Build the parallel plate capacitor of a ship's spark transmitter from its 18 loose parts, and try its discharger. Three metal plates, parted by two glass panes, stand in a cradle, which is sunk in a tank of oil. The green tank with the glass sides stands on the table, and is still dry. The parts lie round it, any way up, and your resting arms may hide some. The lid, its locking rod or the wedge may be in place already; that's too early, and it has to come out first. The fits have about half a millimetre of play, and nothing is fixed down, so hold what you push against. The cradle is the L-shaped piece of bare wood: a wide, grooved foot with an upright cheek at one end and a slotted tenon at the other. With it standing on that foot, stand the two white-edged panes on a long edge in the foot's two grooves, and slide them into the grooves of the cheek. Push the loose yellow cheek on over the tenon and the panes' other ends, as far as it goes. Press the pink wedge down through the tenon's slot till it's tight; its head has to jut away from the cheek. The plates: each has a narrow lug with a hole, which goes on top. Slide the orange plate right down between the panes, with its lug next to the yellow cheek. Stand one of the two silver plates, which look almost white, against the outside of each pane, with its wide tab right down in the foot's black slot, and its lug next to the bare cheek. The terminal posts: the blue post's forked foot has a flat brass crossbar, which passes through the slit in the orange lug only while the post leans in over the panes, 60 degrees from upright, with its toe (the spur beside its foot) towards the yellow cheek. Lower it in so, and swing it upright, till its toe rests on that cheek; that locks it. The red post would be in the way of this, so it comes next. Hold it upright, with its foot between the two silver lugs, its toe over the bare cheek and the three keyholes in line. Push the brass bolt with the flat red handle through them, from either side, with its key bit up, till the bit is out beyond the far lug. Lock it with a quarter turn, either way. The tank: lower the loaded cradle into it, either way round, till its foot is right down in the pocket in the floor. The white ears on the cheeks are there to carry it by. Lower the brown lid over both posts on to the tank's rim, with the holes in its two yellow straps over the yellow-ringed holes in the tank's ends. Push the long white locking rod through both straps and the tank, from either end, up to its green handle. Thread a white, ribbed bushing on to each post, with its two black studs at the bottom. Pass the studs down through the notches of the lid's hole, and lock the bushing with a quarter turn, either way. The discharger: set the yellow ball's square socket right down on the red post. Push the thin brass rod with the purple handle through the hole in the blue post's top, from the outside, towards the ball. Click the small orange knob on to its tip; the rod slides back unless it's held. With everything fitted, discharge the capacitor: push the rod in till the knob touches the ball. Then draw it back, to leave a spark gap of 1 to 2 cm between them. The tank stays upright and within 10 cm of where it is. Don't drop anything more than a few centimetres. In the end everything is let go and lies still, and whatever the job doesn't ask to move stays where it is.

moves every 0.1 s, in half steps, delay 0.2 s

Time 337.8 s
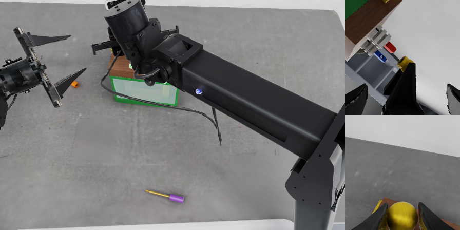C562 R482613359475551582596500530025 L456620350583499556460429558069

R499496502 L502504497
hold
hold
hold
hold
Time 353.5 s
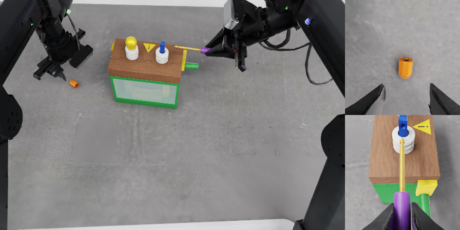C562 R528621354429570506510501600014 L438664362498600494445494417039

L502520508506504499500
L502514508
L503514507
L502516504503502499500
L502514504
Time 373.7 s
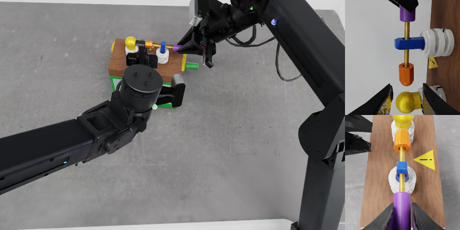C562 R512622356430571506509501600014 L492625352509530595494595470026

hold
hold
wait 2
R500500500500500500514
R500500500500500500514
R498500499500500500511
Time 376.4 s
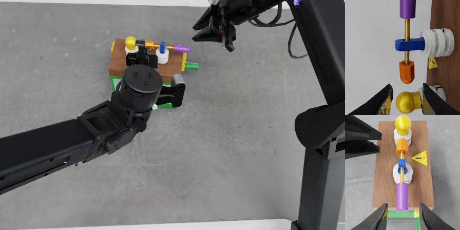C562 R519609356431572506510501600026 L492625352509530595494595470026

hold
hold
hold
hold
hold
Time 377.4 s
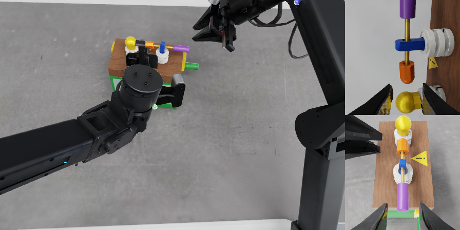C562 R519609355431572506510501600026 L492625352509530595494595470026

done
